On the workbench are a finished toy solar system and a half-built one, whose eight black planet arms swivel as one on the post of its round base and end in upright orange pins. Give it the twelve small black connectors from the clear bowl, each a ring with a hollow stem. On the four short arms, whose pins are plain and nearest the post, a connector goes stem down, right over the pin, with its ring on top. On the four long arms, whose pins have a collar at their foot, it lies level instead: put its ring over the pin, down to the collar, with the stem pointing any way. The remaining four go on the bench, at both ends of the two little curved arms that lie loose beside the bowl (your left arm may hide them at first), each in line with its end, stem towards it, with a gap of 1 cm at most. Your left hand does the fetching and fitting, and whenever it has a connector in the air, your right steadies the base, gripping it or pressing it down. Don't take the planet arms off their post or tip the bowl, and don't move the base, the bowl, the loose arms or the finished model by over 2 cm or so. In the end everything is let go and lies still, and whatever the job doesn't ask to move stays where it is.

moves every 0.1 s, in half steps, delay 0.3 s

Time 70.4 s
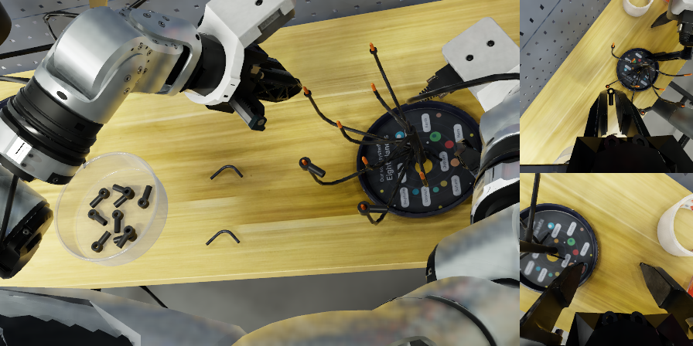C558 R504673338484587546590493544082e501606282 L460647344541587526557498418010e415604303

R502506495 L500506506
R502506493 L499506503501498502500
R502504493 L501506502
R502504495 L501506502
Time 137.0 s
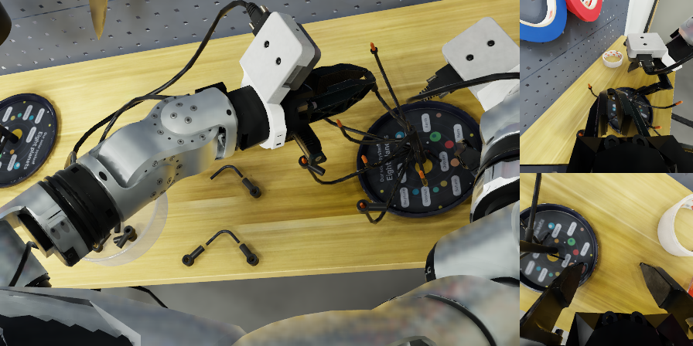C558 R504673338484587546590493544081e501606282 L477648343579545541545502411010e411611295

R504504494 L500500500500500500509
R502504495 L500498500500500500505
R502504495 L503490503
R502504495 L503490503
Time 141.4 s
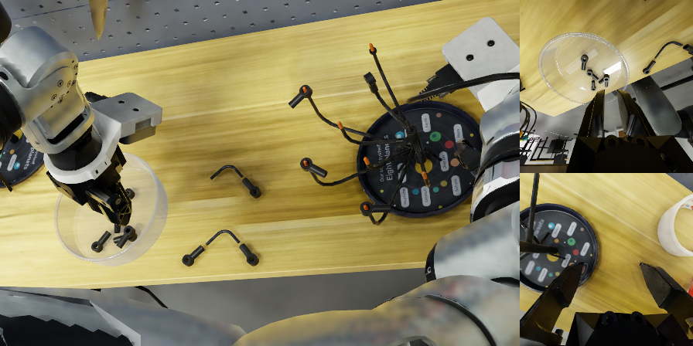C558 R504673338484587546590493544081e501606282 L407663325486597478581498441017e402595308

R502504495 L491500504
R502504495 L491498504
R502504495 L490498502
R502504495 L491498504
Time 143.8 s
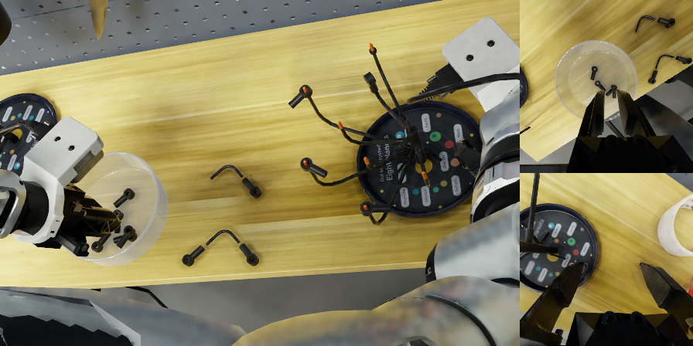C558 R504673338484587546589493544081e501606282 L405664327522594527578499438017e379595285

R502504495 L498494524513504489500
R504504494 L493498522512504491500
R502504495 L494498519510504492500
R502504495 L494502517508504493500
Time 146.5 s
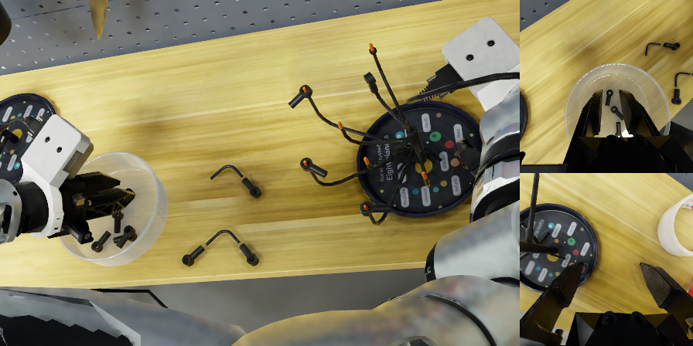C558 R504673338484587546590493544081e501606282 L405671337542580543573498432024e385603285

R504504494 L499504498
R502504495
R502504495
R502504495
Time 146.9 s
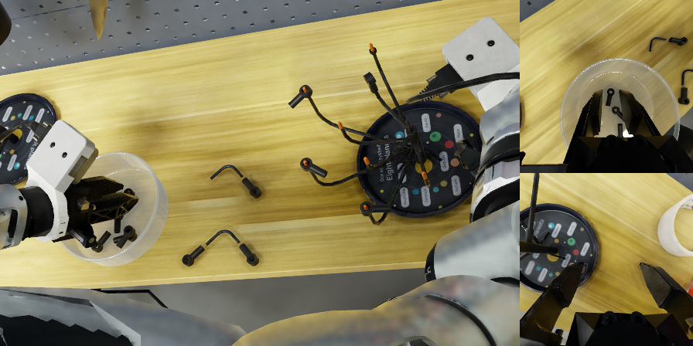C558 R504673338484587546590493544081e501606282 L405673337542580544573499432024e386604286

R502504495 L499502498499502503482
R502504495 L500502500498502501482
R502504495 L500500500500502500493
R502504495
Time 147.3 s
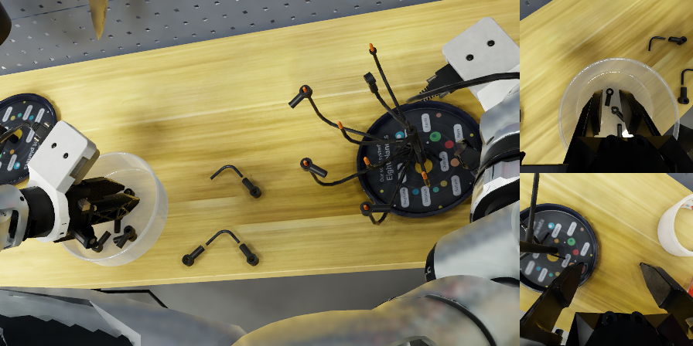C558 R504673338484587546590493544081e501606282 L405673337542580543573499431019e387604286

R504504494
R502504495
R502504495 L502496499
R502506495 L500494500
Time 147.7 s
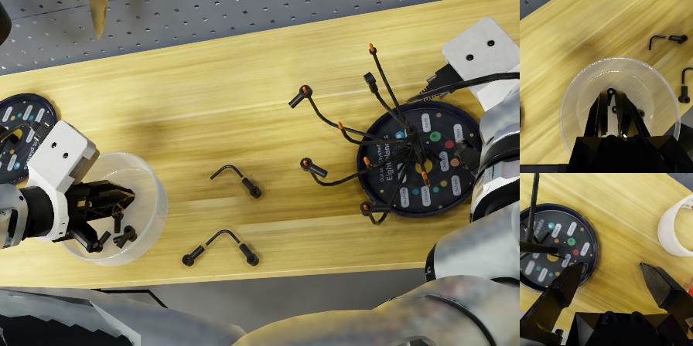C558 R504673338484587546590493544081e501606282 L405673337542580543572499431010e387604286

R504504494 L500480500
R504504494 L498468501
R504504494 L499454503
R502504495 L508450503
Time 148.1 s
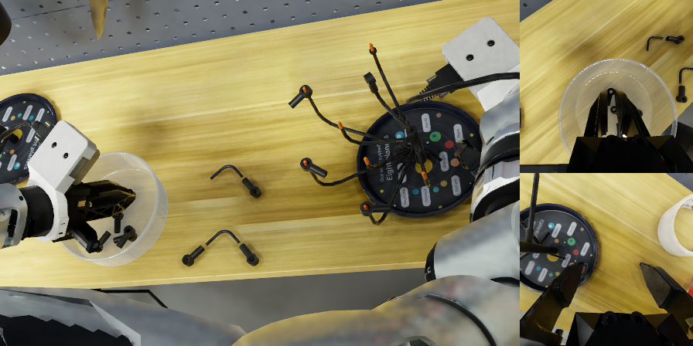C558 R504673338484587546590493544081e501606282 L405672336542580542571499430010e385602285

R502504495 L508458505
R502504495 L508468505
R502504495 L504482505
R502504495 L500490504
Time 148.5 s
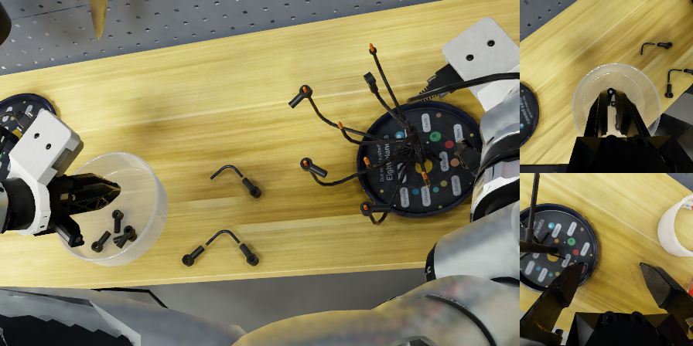C558 R504673338484587546590493544081e501606282 L404665336542581542571499430010e381598284

R502504495 L500494504
R502504495 L498494505
R502504495 L498496505
R502504495 L496496506
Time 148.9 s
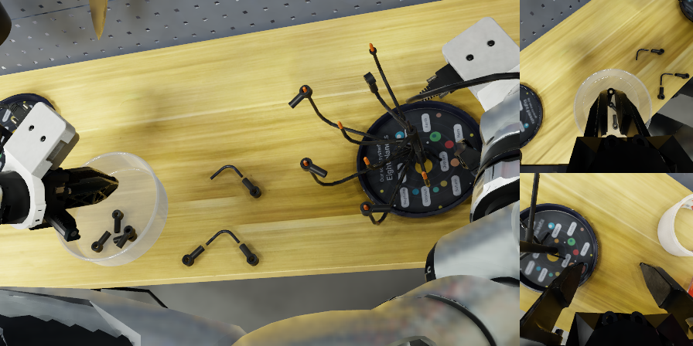C558 R504673338484587546590493544081e501606282 L405663336542581541571499430010e380597283

R502504495 L497496503
R502504495 L499498503
R502504495
R504504494
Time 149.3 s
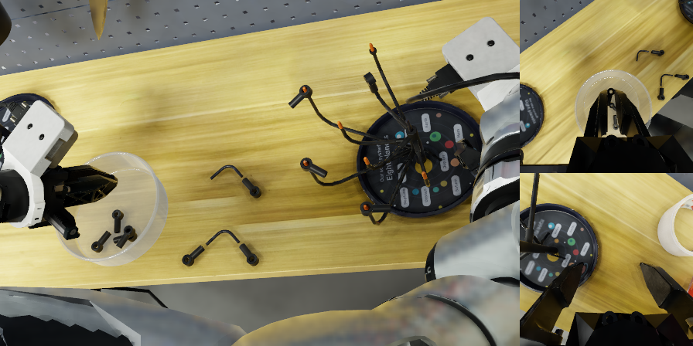C558 R504673338484587546590493544081e501606282 L405663337542580542572499430010e380597283

R502504495
R502504495 L512496504
R504506494 L524494506
R502504495 L548488509
R502504495 L569484512498502501500
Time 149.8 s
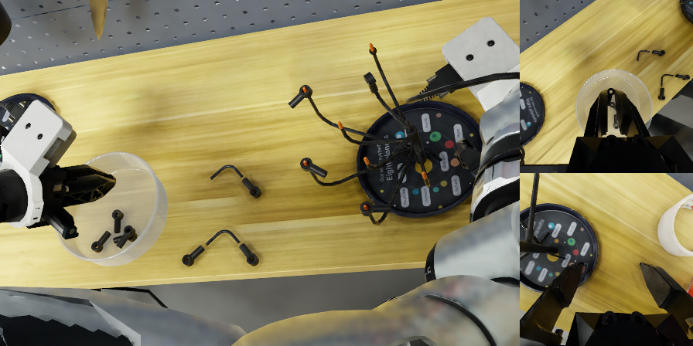C558 R504673338484587546590493544081e501606282 L405662337542580542572499431010e380597284

R504504494 L558488506
R502504495 L560492501496504501500
R502504495 L566490505
R504504494 L582482512500506500500
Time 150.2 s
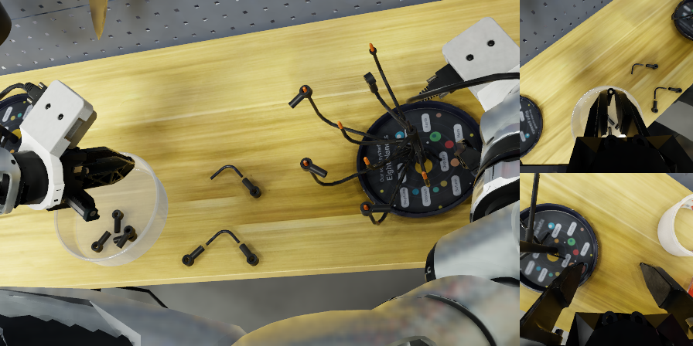C558 R504673338484587546590493544081e501606282 L414659340542580543572499430010e381597286

R502504495 L581484510498506501500
R502504495 L578484509499506503500
R502504495 L578484509
R502504495 L578484509499506503500
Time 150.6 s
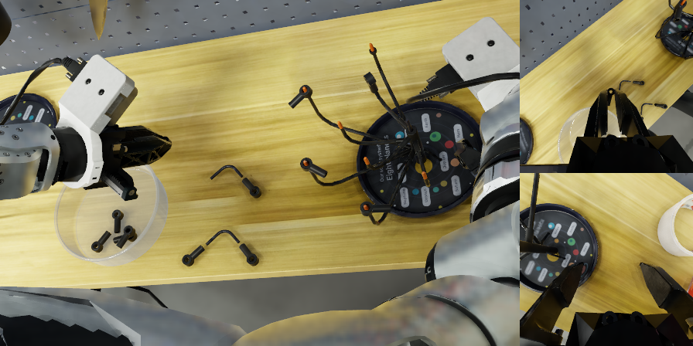C558 R504673338484587546590493544081e501606282 L426656342543580542570500429010e386599291

R502504495 L581484510498506501500
R502504495 L579484511498506501500
R502504495 L574486510499506503500
R502504495 L575484512499506503500
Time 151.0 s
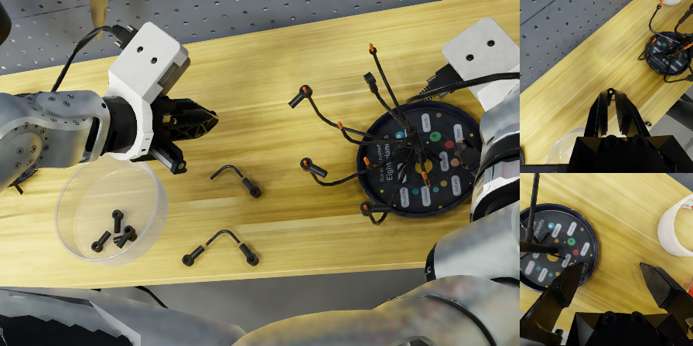C558 R504673338484587546590493544081e501606282 L441653345544580541568500427010e393601297

R504504494 L575484512500506504500
R502504495 L576484514500506504500
R502504495 L573486513500508504500
R504504494 L567486513501508504500
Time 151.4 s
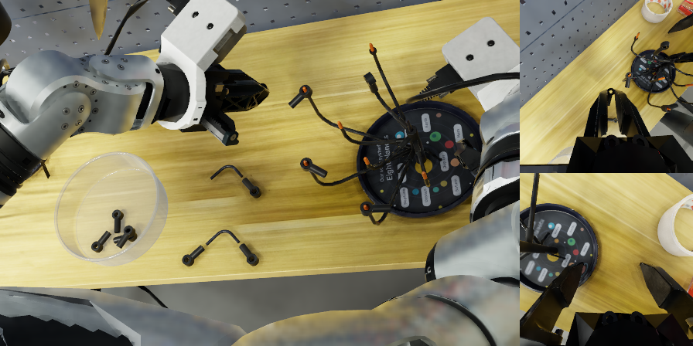C558 R504673338484587546590493544081e501606282 L455649348545580539566500425010e403602302

R502504495 L547492510503506503500
R502504495 L540494508503506503500
R502504495 L540492508503508501500
R502504495 L542488510503508501500
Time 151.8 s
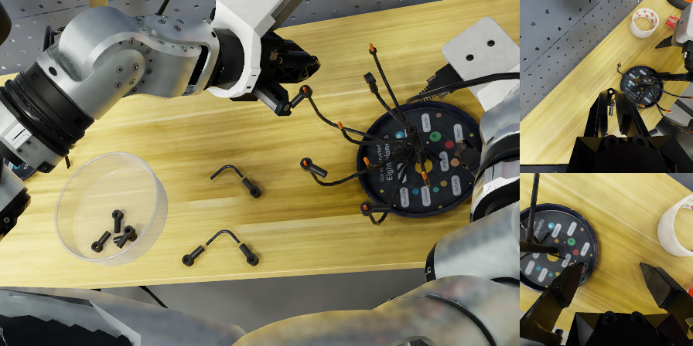C558 R504673338484587546590493544081e501606282 L466647349545581537563500423010e414600307

R502504495 L535490508503508501500
R502504495 L528492506504506500500
R504504494 L521492505504506500500
R504504494 L521494505504508500500
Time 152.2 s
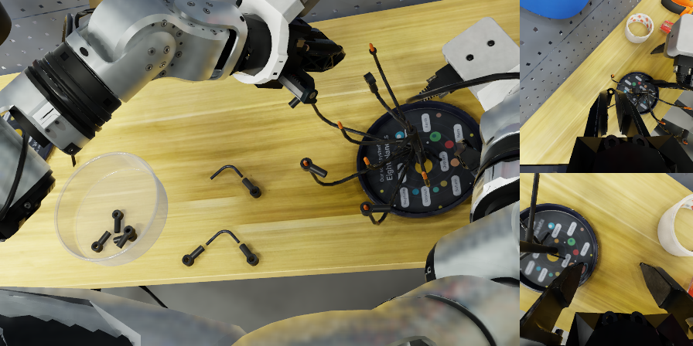C558 R504673338484587546590493544081e501606282 L472646351546582535561500421010e419598308

R502504495 L524494506504508500500
R502506493 L525496503504508499500
R504504494 L518500502502508499500
R502504495 L514500503502508499500
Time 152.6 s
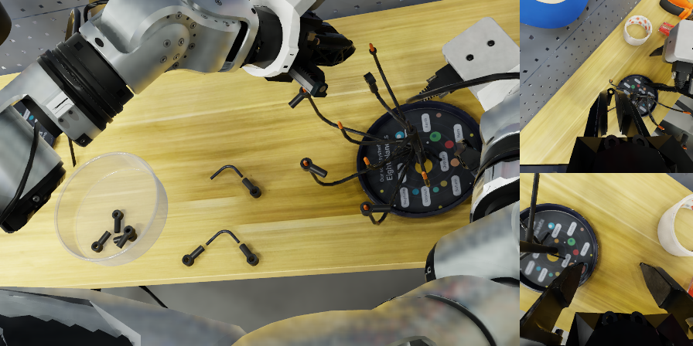C558 R504673338484587546590493544081e501606282 L474646351546582535560500420010e421597309

R504504494 L511500502504506499500
R504504494 L511498502504506499500
R502504495 L513494499504506500500
R502504495 L511494500504504500500
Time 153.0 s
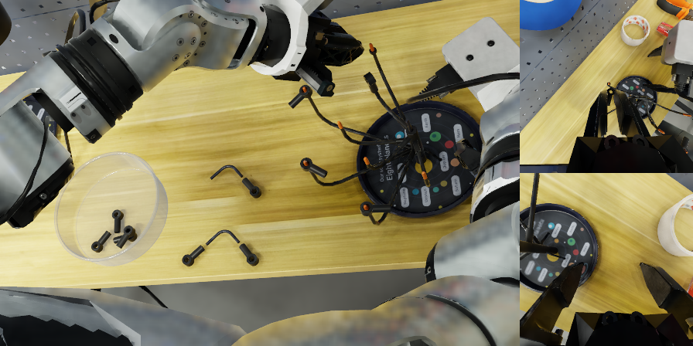C558 R504673338484587546590493544081e501606282 L475648352547582533559498419010e423596309

R504504494 L513492499504506500500
R502504495 L513492499504506500500
R502504495 L513492499504506500500
R504504494 L511492500
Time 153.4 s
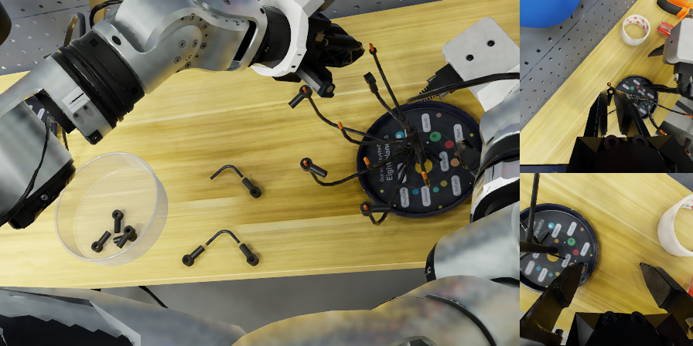C558 R504673338484587546590493544081e501606282 L475648352548582533559498419010e424596309

R502504495 L506494500
R502504495 L504496500
R502504495
R502504495
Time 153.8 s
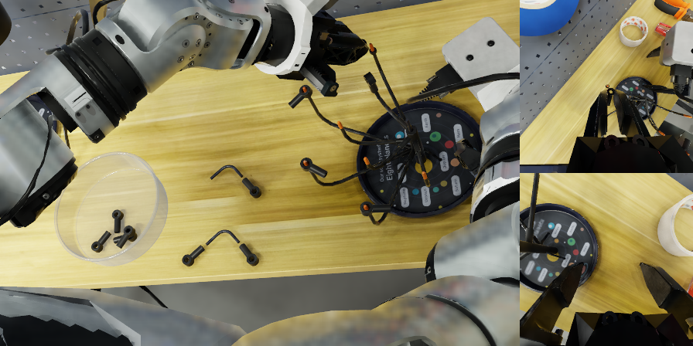C558 R504673338484587546590493544081e501606282 L476648352548581533557499418010e424596309

R502504495
R502504495
R502504495 L500502504
R504504494 L500502506
R502504495 L502504510
R502504495 L503504514
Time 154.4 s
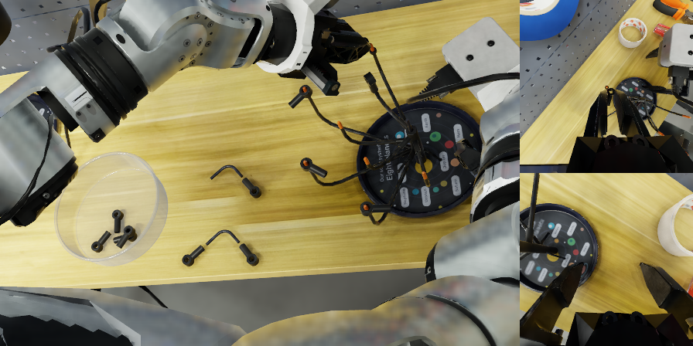C558 R504673338484587546590493544081e501606282 L477647352548581533557500418010e425596309

R502504495 L502506512
R502504495 L497508508
R502504495 L497506503
R502504495 L498504501
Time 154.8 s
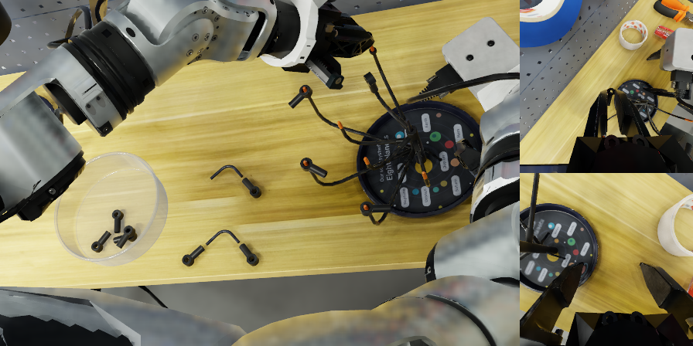C558 R504673338484587546590493544081e501606282 L478648354549581533557499418010e427595310

R502504495 L500504500
R502504495 L500504500
R502504495 L497506499498500501500
R504504494 L500506500
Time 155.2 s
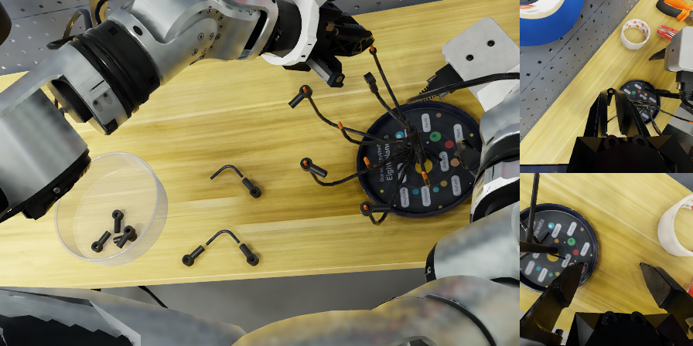C558 R504673338484587546590493544081e501606282 L478648354549581533557499418010e428594309

R502504495 L500506500
R502504495 L498506501
R504504494 L498508501
R502504495 L500508500
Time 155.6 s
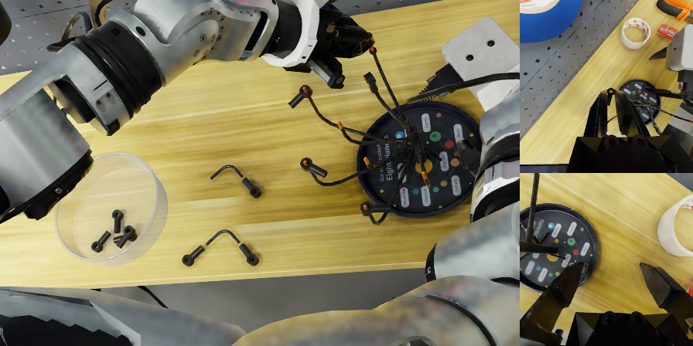C558 R504673338484587546590493544081e501606282 L477649354549581533557499418010e428594309

R502504495 L497510499
R504504494 L498508501
R502504495 L498512501
R502504495 L496516500
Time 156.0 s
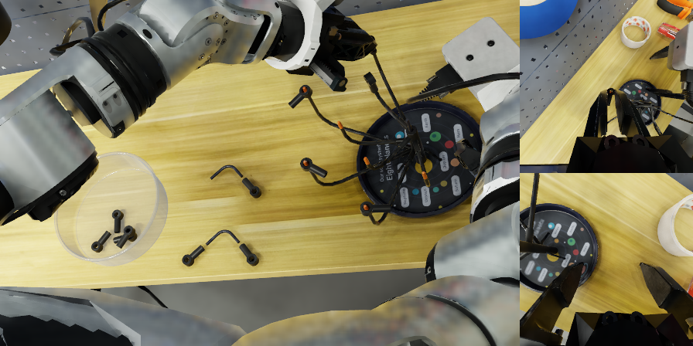C558 R504673338484587546590493544081e501606282 L478650354549581532557499418010e430594309

R502504495 L496514501
R502504495 L498512501
R504504494 L496508501
R502504495 L496504501
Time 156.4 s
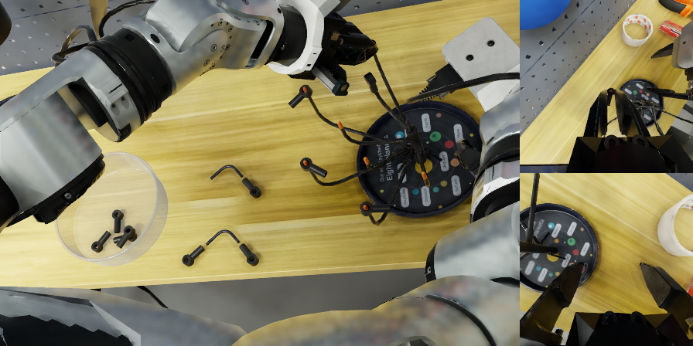C558 R504673338484587546590493544081e501606282 L477652354549581532557499418010e431594308

R502504495
R502504495
R502504495
R502504495
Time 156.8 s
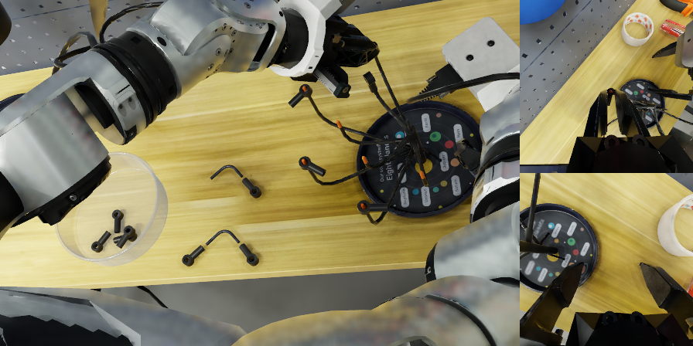C558 R504673338484587546590493544081e501606282 L478653354549581533557499418010e432594308

R502504495
R502504495
R502504495 L498502501500500500508
R502504495 L498502501500500500508
R502504495 L500502500500500500506
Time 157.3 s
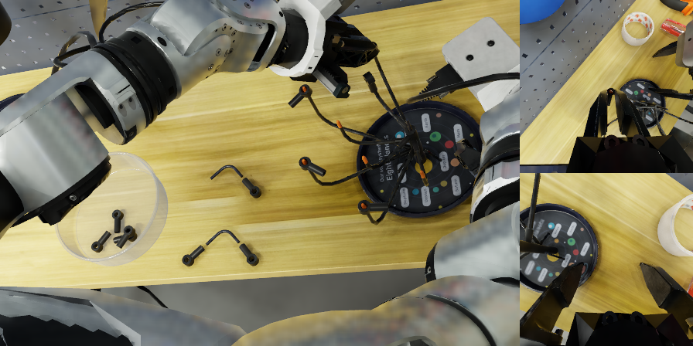C558 R504673338484587546590493544081e501606282 L478653354549581533557499418010e432594308

R502504495
R502504495
R502504495
R504504494 L502494499
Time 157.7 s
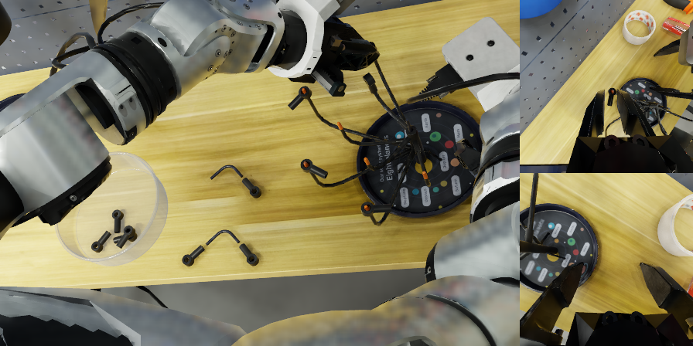C558 R504673338484587546590493544081e501606282 L477654354548581532557499418017e432594308

R502504495 L500490500
R502504495 L499480498
R504504494 L493476494
R502504495 L477472485
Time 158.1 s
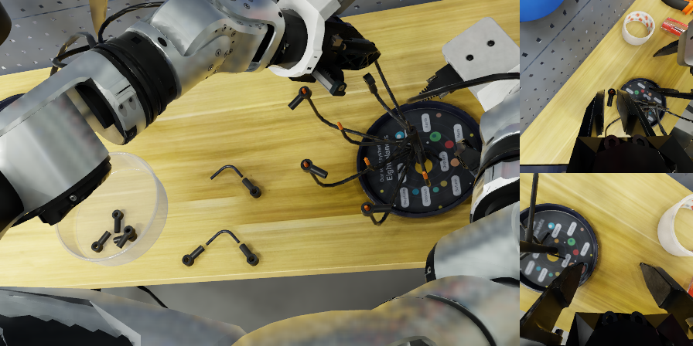C558 R504673338484587546590493544081e501606282 L477652354549581533556500417017e430595308

R502504495 L463468476495502498500
R502504495 L447476469493504498495
R502504495 L443482464491504499495
R504504494 L443490464492504501500
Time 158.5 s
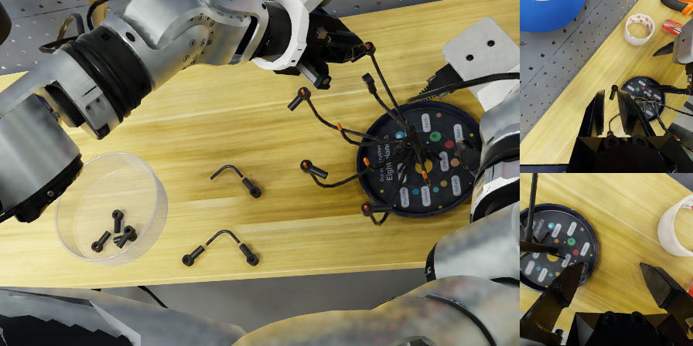C558 R504673338484587546590493544081e501606282 L471649354547582533557501418017e422596309

R502504495 L442494464491502504500
R502504495 L436500467489502506500
R502504495 L428504469488500509500
R502504495 L453502477491500505500
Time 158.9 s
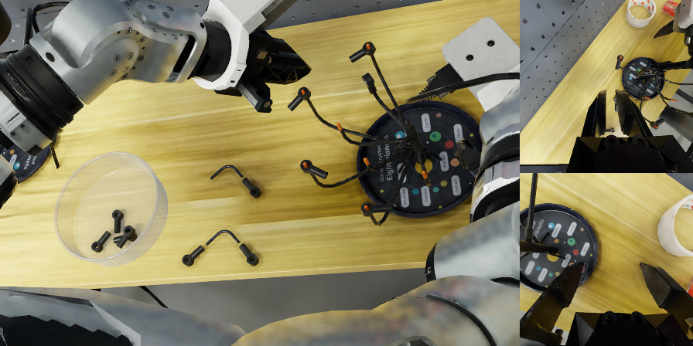C558 R504673338484587546590493544081e501606282 L459648348545585529555499417013e409597308

R502504495 L453506477489500506500
R502504495 L441512475488498509500
R502504495 L423516472486498514500
R502504495 L450512476488498509500
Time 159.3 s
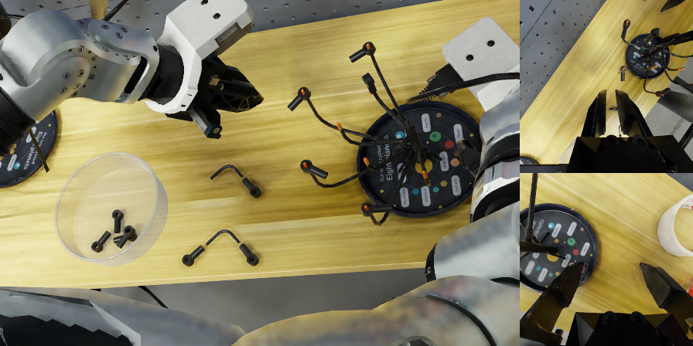C558 R504673338484587546590493544081e501606282 L449649344540588524554498416013e401596306

R502504495 L448512477489498511500
R504504494 L439516474488498513500
R504506494 L422518470485498516500
R502504495 L447514478489500511500
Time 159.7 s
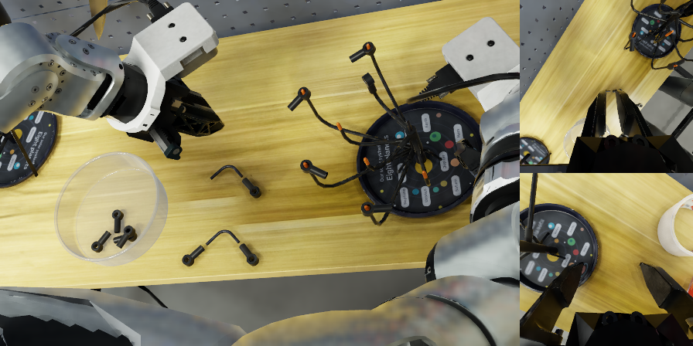C558 R504673338484587546590493544081e501606282 L439651340533593518555497416013e395594305

R502504493 L441514480490498512500
R502504495 L433518476490498514500
R502504495 L420520475487498518500
R502506495 L444514481492498512500
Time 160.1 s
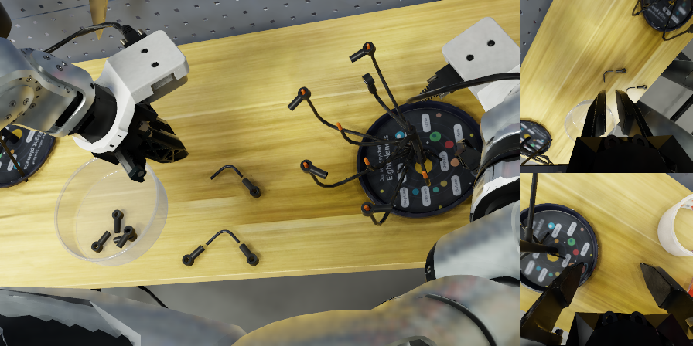C558 R504673338484587546590493544081e501606282 L428654336525596511554495416013e391592303

R502504495 L440516482492498512500
R504504494 L432518479490498514500
R502504495 L425518477489498517500
R502504495 L440514482492496514500
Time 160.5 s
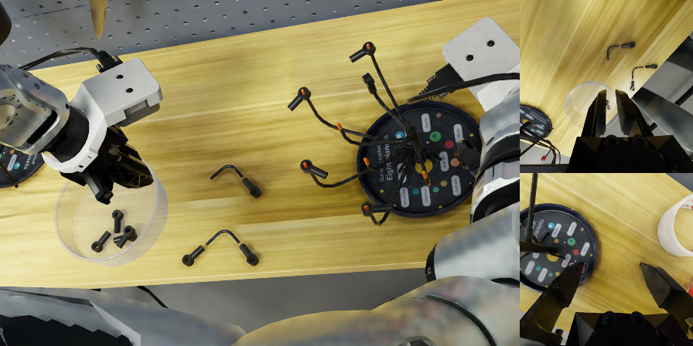C558 R504673338484587546589493544081e501606282 L417657332517598505554495416013e388590301

R504504494 L447514484493496511500
R502504495 L452514486495496510500
R502504495 L455514489495496510500
R502504495 L460510492497496510500
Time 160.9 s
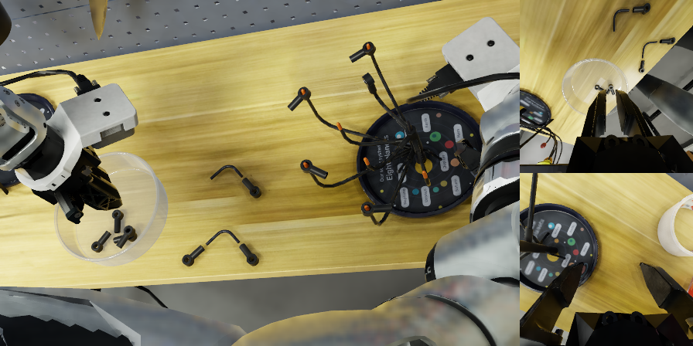C558 R504673338484587546590493544081e501606282 L408659328509600500555495416013e386589300

R502504495 L465508492497496508500
R502504495 L471506492498496507500
R502504495 L472508494500496506500
R502504495 L474510495501496508500
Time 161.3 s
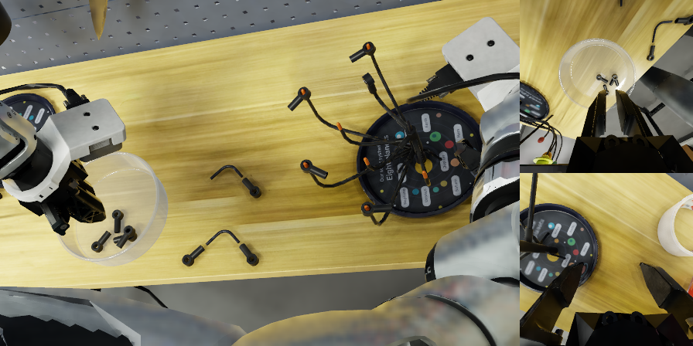C558 R504673338484587546590493544081e501606282 L403661326505600497555495416013e385589299

R504504494 L473512497503496507500
R502504495 L478510498503496507500
R502504495 L484508497501496504500
R502504495 L487504499
